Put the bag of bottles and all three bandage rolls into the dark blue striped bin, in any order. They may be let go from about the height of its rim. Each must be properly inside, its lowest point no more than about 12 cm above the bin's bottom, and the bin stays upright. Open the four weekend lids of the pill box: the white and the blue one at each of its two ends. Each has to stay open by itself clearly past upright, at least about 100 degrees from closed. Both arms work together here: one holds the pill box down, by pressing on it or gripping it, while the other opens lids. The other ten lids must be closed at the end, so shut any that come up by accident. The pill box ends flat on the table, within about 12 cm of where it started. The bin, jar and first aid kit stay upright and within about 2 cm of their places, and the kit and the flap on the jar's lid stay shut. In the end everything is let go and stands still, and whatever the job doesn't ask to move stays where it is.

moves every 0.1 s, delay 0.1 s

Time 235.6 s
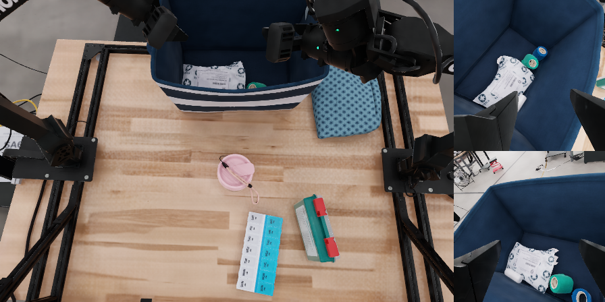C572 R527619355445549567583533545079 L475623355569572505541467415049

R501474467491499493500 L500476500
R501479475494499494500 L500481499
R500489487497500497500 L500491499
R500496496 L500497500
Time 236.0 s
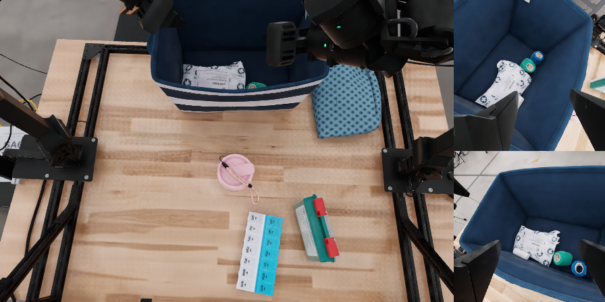C572 R526610343448561560585530543079 L475614355569572505541467415049

hold
hold
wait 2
R492509490499495496500
R475533462495484488500
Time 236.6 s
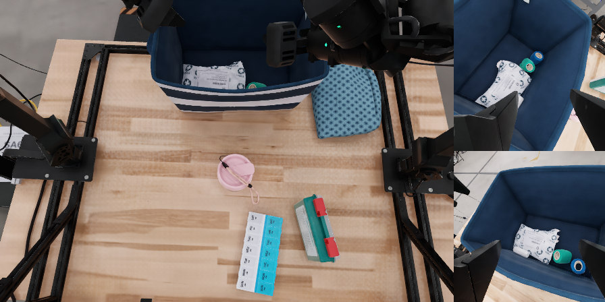C572 R526609343449562560586529543079 L475614355569573505541467415049

R459567421490470477500
R461595383487458467500
R480564419492472477500
R497569408491470474500
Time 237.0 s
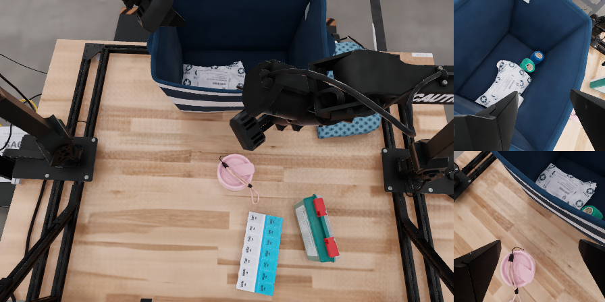C572 R512636312454584529568513572079 L475614355569573505541467415049

R516587380489462466500
R518568407492471474500
R535563417494473474500
R550563415494473471500
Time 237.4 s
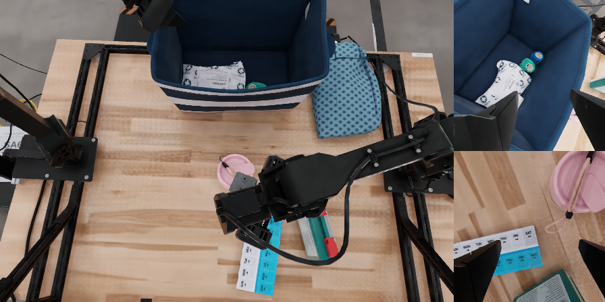C572 R515663275482598503537504593079 L475614355569573505541467415049

R564567411495471468500
R546540446497482479500
R515513483499495493500
R502502497
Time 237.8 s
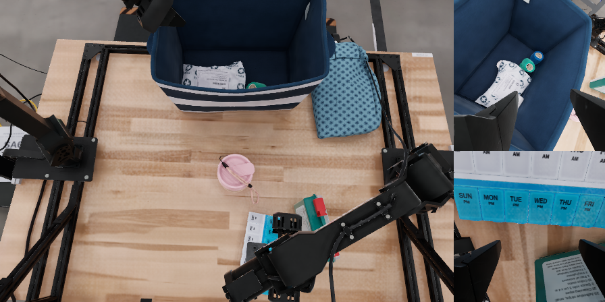C572 R533683248516599495509504599079 L475614355569573505541467415049

hold
hold
hold
hold
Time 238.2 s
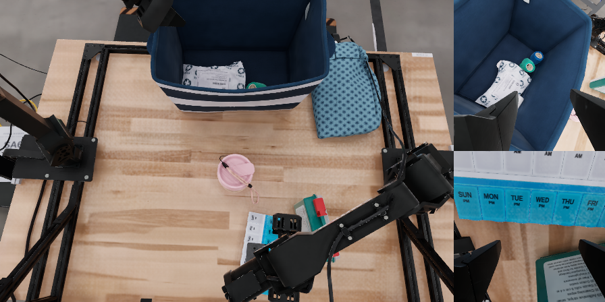C572 R533683248517598495510504599079 L475614355569573505541467415049

R502506499500499500477
R503511498500499500477
R503514497500499500485
R502510497
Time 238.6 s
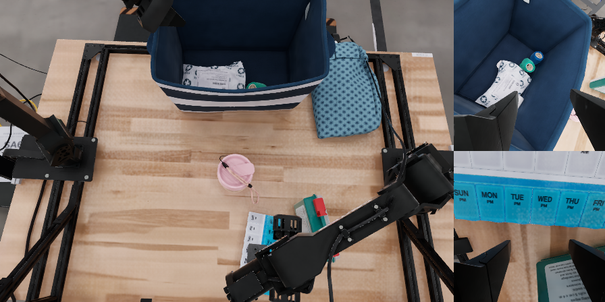C572 R533686248517598495509504600057 L475614355569573505541467415049

R502510498
R503513498
R503514497
R502510498
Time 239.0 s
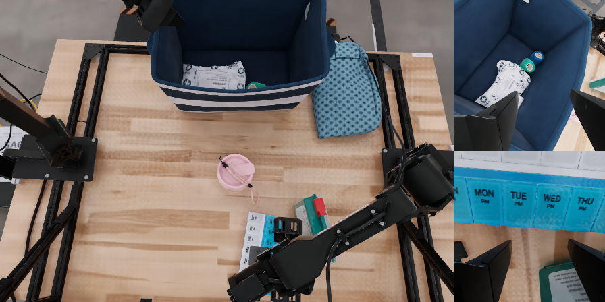C572 R535690247517598495508504600056 L475614355569573505541467415049

R495505500500500501500
R488501502500500503500
R488499501
R488499502500500503500
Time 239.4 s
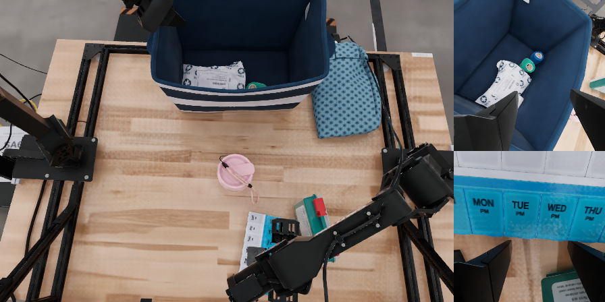C572 R533692247515599495509504600056 L475614355569573505541467415049

R486500502500500503500
R488500502
R488499502500500502500
R487500502501500503500
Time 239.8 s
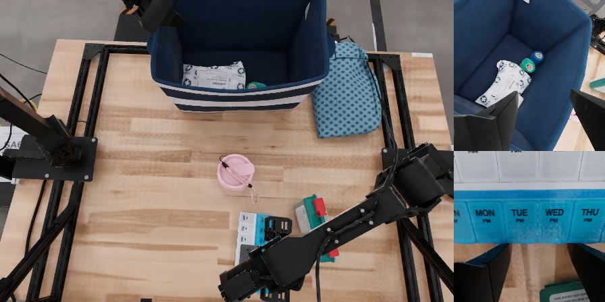C572 R528692248511599495509504600056 L475614355569573505541467415049

R488500501
R488500502500500503500
R486500502500500503500
R489500502
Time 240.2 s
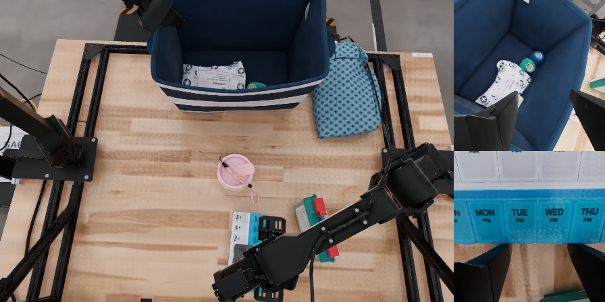C572 R524692248508600495509504600056 L475614355569573505541467415049

R488500502500500503500
R486501503500500504500
R487500502500500504500
R488500502501500504500
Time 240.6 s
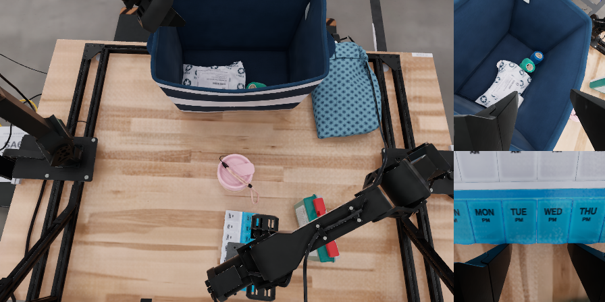C572 R519693249504600496508504600056 L475614355569573505541467415049

R486500502501500505500
R488500502501500504500
R488500502500500504500
R486499502500500505500
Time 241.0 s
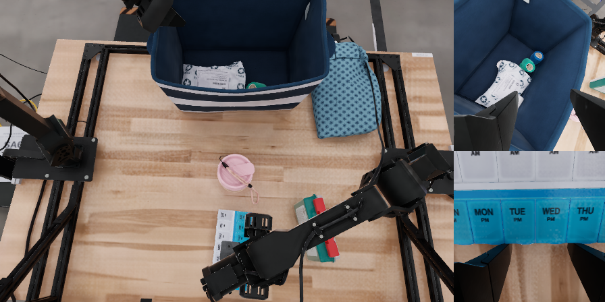C572 R514693250498600497508503600056 L475614355569573505541467415049

R488500502500500504500
R494500501
hold
R506500499
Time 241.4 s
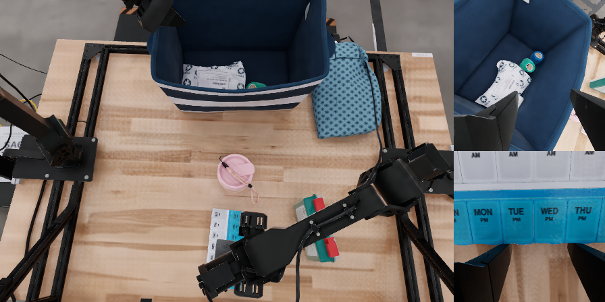C572 R511693251494600497508504600056 L475614355569573505541467415049

R511500499
R508499499
R503487500
R501474501
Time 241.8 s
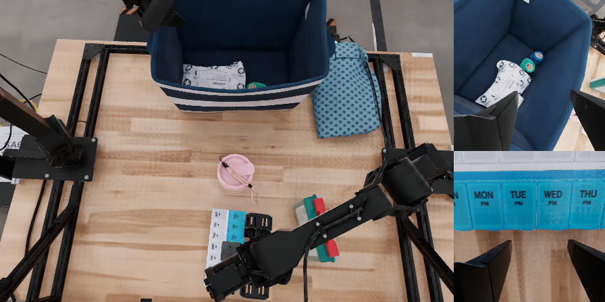C572 R514692250494600497507504600056 L475614355569573505541467415049

R501468500
R501469500
R500482500
R500493500
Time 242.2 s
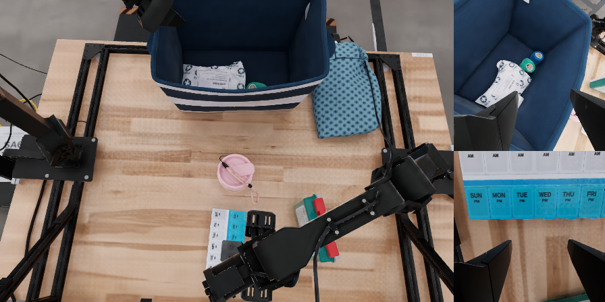C572 R514681250494600497507504600056 L475614355569573505541467415049

hold
hold
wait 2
L502502497
L509505488500503500500
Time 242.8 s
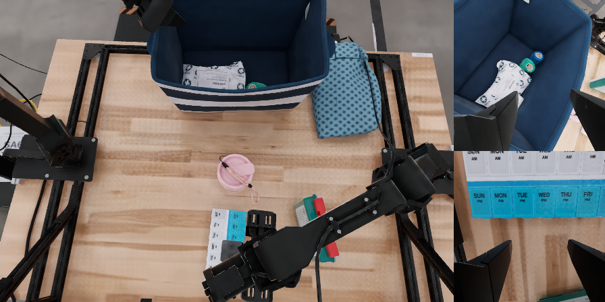C572 R514680250494600497508504600056 L475614355569573505541467415049

L517511476499506500500
L524516463499509500500
L527522452499510501500
L527526441499512501500
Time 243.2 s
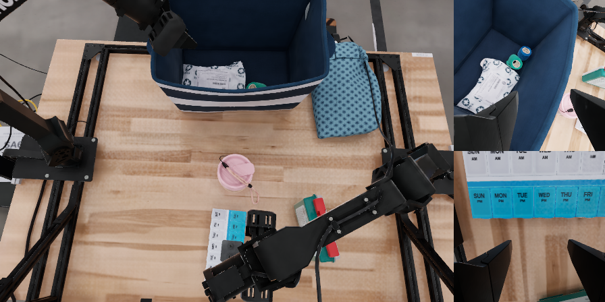C572 R514680250494600497508504600056 L482619343568573498533466412049

L524529432498513500500
L519532425498513500500
L512533421498514500500
L503534421498514501500
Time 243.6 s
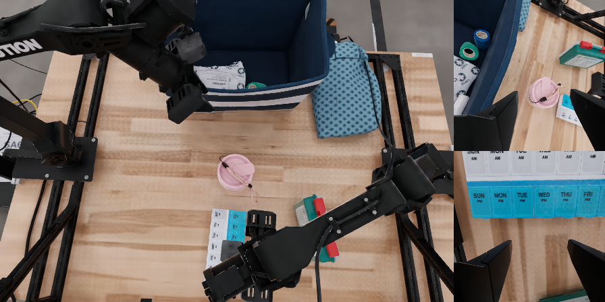C572 R514680250494600497508503600056 L490631315566573483516465408049

L496532423498513501500
L489529430498512500500
L485527439498511500500
L484523451498509500500
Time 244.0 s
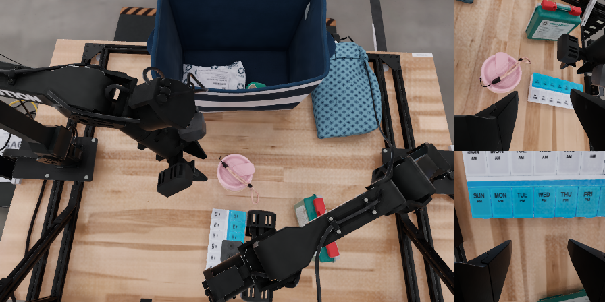C572 R514680250494600497508503600056 L486644285561573470500462407049

L485516464499507500500
L490509480499504500500
L496503493
hold
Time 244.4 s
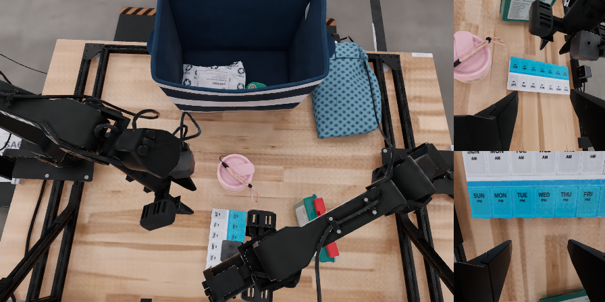C572 R514680250494600497508503600056 L480650273558573464491461408049

hold
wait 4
L501502498501499500500
L505508492502498499500
L510516485504497497500
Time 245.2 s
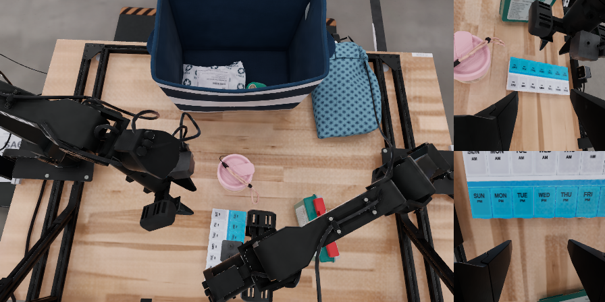C572 R514680250494600497508504600056 L481650272559573464492461408049

L513523478505496496500
L512529471506495494500
L509532465506494492500
L504534460505493491500
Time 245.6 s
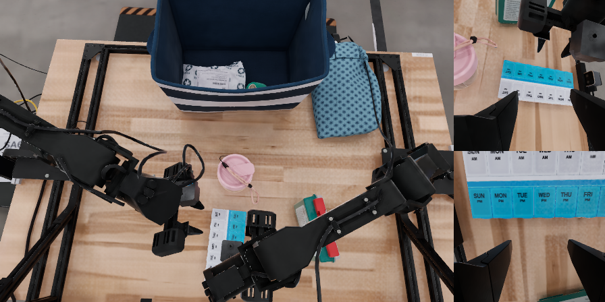C572 R514680250494600497508504600056 L485660262566571473495469405049

L499532459503492489500
L492530460502493488500
L486528462501493487500
L481524467499494487500
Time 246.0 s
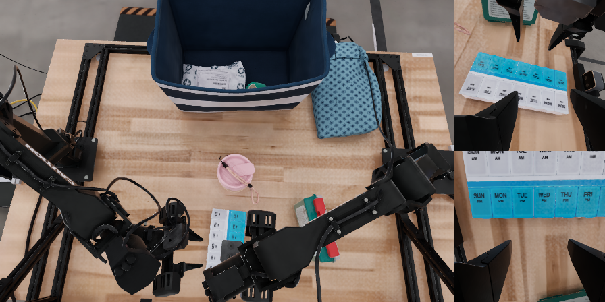C572 R514680250494600497508504600056 L483673246578560483499473404049

L479520473498494488500
L480516480498495490500
L483512486498496493500
L489508493499498496500
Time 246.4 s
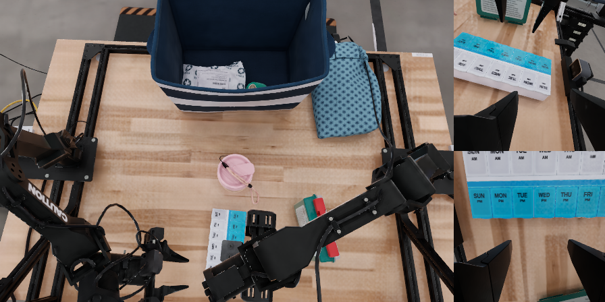C572 R514680250494600497508504600056 L476680236588546487501471404049

L496503497
hold
hold
hold
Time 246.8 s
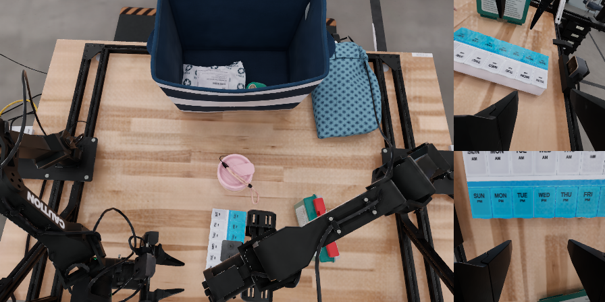C572 R514680250494600497508504600056 L474681235589544488502470405049

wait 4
R499500500500499501500
R495501500499498504500
R491503499499495507500
R487503499498493511500
R486503500499492513500
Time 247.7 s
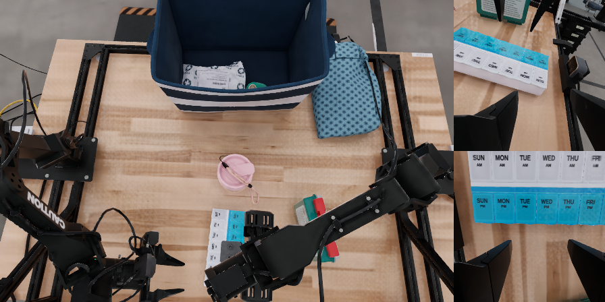C572 R512681250488599495503505600056 L474681235589544488502470405049

R485503501499492515500
R487501501499491515500
R488500503499492515500
R491499503500493514500
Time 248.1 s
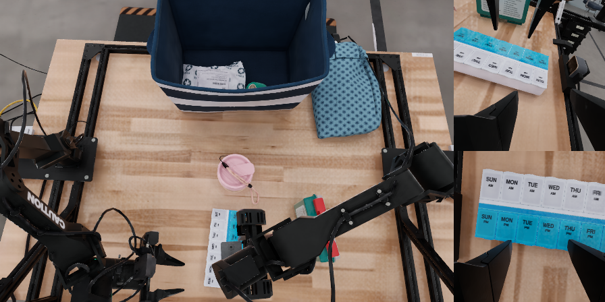C572 R507682251469595492490506599056 L474681235589544488502470405049

R494498503500494513500
R496498503501496510500
R498499502500498506500
hold
